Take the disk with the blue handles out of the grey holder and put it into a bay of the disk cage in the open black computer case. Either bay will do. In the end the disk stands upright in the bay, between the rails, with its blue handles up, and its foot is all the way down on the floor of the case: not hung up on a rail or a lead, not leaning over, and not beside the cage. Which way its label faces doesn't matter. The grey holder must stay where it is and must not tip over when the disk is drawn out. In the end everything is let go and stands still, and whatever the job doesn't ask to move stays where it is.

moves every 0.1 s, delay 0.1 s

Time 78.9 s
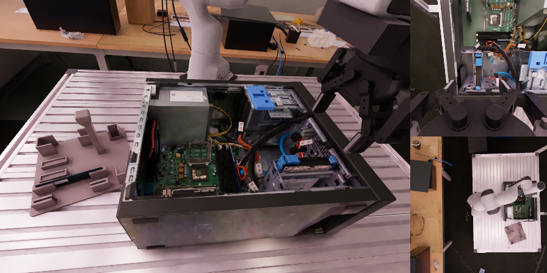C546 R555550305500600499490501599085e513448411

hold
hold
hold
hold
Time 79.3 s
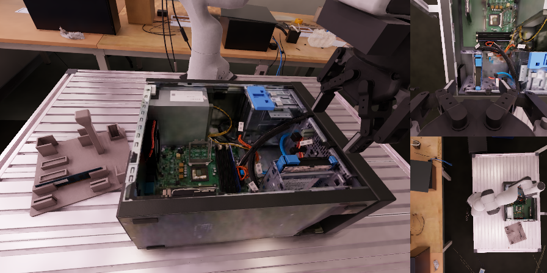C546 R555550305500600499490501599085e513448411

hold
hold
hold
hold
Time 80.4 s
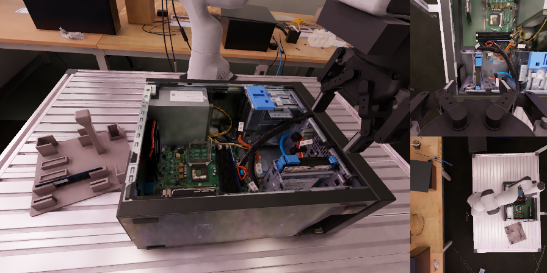C546 R555550305500600499490501599085e513448411

done
